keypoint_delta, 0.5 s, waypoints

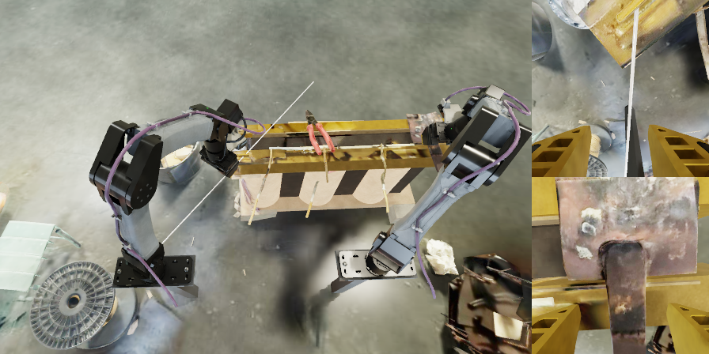R 563 810 548, 1 96 29, 100 -1 0, 65. L -126 808 444, 0 100 4, 81 2 -58, 42. Camera 854, 1 89 45, 100 -1 0

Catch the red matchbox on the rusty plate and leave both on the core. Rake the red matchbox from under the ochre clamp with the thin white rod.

R504507505503500502494501503 L503514497499498485494500494
